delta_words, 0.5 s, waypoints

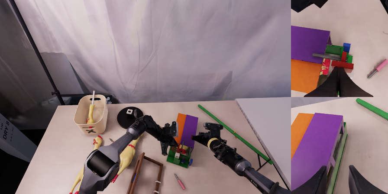R 293 720 420, 0 67 75, 99 12 -10, 27. L 137 723 369, 69 72 -11, -18 2 -98, 0. Camera 894, -1 71 70, 100 2 0

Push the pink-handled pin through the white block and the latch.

R left 30 near 60 tipnear 6 ccw 9 tipright 7 open 1 L left 1 up 1 tipnear 1 tipleft 1
